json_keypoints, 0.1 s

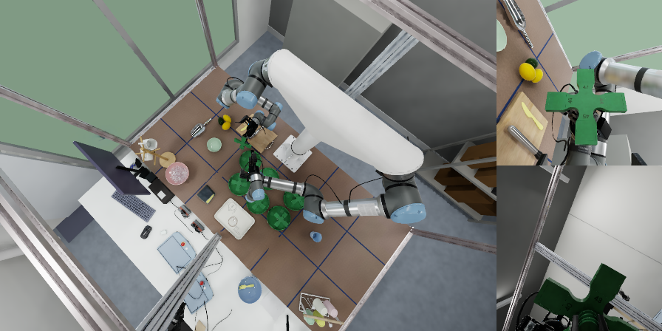R 288 -330 363, 89 28 36, 45 -39 -81, 24. L 333 -224 391, -60 -74 -31, -34 -11 93, 88. Camera 554 -51 1503, -13 -12 -98, -67 74 0
{"right": {"points": [180.8, -363.4, 319.4, 277.6, -321.2, 380.6, 297.5, -338.2, 344.9]}, "left": {"points": [405.1, -135.3, 428.2, 314.7, -229.9, 441.6, 351.6, -218.1, 341.1]}}

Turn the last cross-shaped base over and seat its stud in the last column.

{"right": {"points": [180.9, -363.8, 319.3, 283.0, -326.2, 370.9, 292.0, -333.9, 354.8]}, "left": {"points": [400.9, -141.4, 425.2, 316.3, -234.1, 423.1, 341.7, -226.4, 354.3]}}
